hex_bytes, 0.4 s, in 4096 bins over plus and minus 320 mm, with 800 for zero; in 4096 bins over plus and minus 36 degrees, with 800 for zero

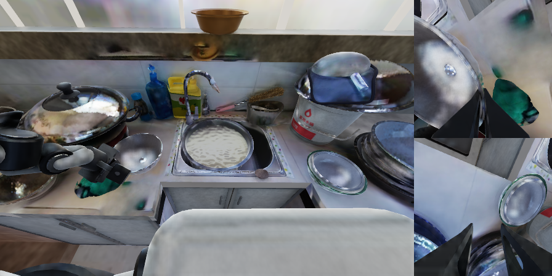R 502 348 111, -12 94 31, -33 -33 88, 40. L -294 431 265, 15 95 27, -43 31 -85, 5. Base. Camera 533, 0 72 70, 100 -1 0

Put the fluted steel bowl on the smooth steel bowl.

8008008008008008008F28B87AF6A57FD91CB18FFF800800800
